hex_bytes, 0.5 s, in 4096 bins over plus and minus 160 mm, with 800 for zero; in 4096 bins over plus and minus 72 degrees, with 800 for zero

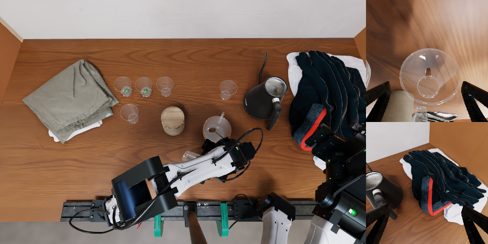R 420 516 139, 50 50 70, 81 0 -58, 95. L 60 733 110, -29 94 18, -50 1 -86, 94. Camera 786, 0 94 33, 100 0 0

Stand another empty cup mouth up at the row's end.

80080080080080080000481A7FC8938008057FB0F6
